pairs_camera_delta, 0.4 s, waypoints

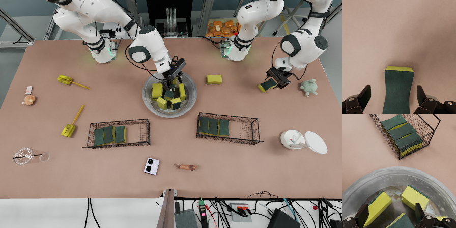R 36 -164 863, 42 57 70, -59 76 -27, 78. L 675 -208 968, 1 31 95, -54 -80 27, 76. Camera 931, -1 -34 -94

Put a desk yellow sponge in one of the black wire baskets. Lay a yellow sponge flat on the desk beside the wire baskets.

R: position x=+137 y=-51 z=+60 rotation rx=-1.5 ry=-2.7 rz=-18.3 grip=+1 | L: position x=+25 y=-22 z=+1 rotation rx=-1.4 ry=+1.9 rz=+4.3 grip=-1
